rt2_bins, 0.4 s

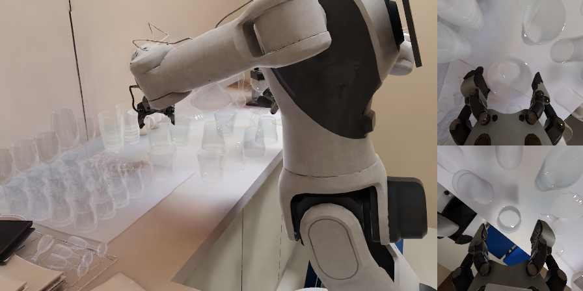R 238 -396 120, 38 34 -86, 66 -75 0, 95. L 517 -117 115, 25 -43 -87, -86 -51 0, 93. Camera -185 946 509, 39 -85 -35, -91 -41 -1

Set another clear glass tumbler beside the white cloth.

0 126 127 126 128 129 126 54 129 128 124 128 128 130 123
